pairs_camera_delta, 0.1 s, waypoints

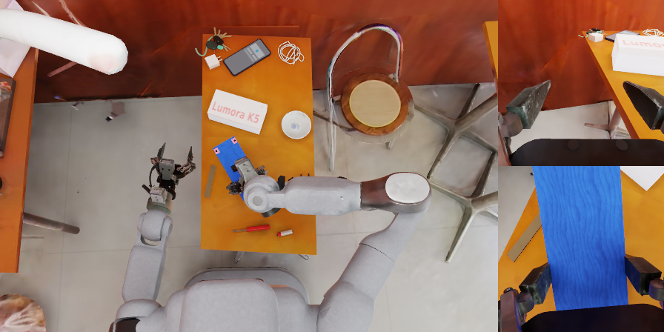R -19 36 1360, -18 -12 98, 86 -50 9, 82. L -239 -69 1381, 13 -84 52, 99 13 -4, 88. Camera 1391, 0 -25 -97

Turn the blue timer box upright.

R: position x=-1 y=-2 z=-18 rotation rx=+9.6 ry=-4.3 rz=-9.3 grip=-41 | L: position x=+0 y=-1 z=-1 rotation rx=+0.1 ry=+0.0 rz=+0.1
